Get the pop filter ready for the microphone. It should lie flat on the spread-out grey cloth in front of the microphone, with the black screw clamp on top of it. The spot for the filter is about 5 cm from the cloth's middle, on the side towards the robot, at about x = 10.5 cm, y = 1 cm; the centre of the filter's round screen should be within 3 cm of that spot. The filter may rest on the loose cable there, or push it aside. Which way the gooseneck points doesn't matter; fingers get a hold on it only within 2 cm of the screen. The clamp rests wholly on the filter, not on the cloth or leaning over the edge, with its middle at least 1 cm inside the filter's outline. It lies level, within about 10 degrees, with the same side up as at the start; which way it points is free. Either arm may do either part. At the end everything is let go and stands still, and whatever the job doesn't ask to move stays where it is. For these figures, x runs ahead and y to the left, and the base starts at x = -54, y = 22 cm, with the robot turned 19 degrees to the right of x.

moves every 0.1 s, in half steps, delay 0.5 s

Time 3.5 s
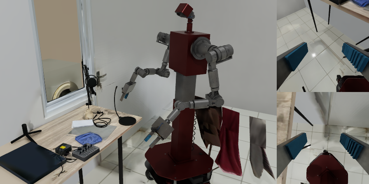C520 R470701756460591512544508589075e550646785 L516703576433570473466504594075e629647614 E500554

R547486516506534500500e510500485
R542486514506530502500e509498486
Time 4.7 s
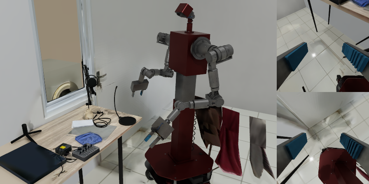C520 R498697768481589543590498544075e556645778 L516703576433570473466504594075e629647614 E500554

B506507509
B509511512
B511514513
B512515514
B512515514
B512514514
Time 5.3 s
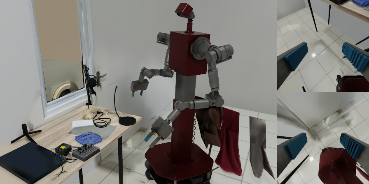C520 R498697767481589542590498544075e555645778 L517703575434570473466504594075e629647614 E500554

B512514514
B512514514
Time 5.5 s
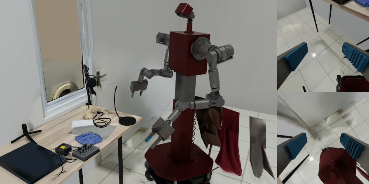C520 R496697764481589542589498545075e554645775 L518703573434570472465504593075e630647613 E500554

B512514514
B511515514
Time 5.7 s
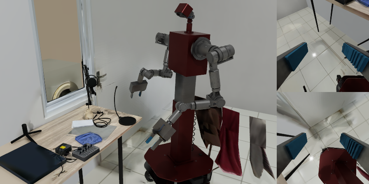C520 R495697760480589542589498546075e552645773 L519703569434570471463504593075e630647611 E500554

B511515514
B511515514
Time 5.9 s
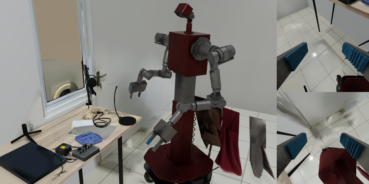C520 R493697757479589542588498547075e550645770 L520703566435570470462504592075e631647609 E500554

B512514514
B512514515
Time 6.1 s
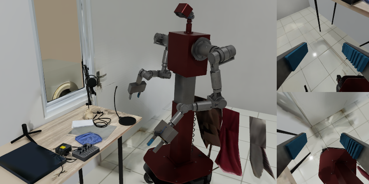C520 R491697753479589541587498549075e549645767 L521703563435570469461504592075e631647608 E500554

B512514514
B512515514
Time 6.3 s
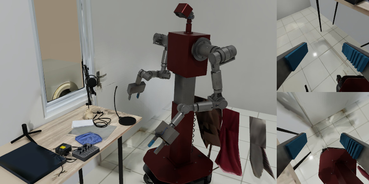C520 R490697749478589541587498550075e547645764 L522703559436570468459504591075e632647606 E500554

B512515514
B512515514
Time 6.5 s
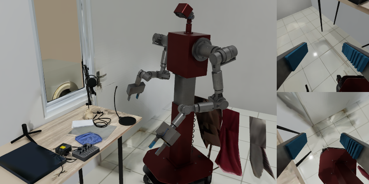C520 R489697745478589541586498551075e546645761 L523703556436570467458504591075e633647604 E500554

B511514515
B511514515
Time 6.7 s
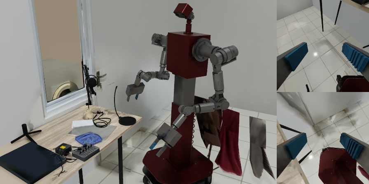C520 R487697741477589540585498552075e544645758 L525703552436570466457504590075e633647602 E500554

B511514514
B512514514
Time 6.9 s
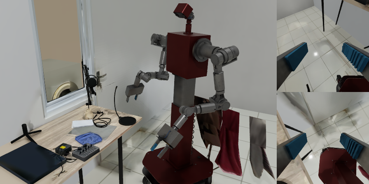C520 R486697738477589540584498553075e542645754 L526703549437570466456504589075e634647600 E500554

B512515514
B512515514
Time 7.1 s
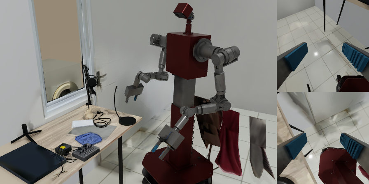C520 R485697733476589540584498555075e541645751 L528703546437570465454504589075e635647598 E500554

B512515514
B512514514
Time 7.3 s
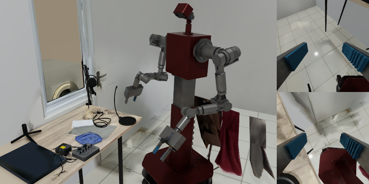C520 R484697730475589539583498556075e539645748 L529703543438570464453504588075e636647597 E500554

B512514514
B511514515
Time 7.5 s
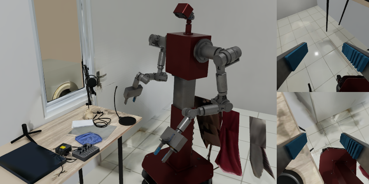C520 R482697726475589539582498557075e538645745 L531703539439570463452504587075e636647595 E500554

B511514514
B511514514
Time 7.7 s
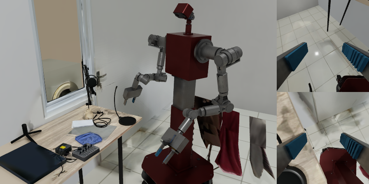C520 R481697722474589539581498558075e537645742 L532703536439570462450504587075e637647593 E500554

B512514514
B512515514
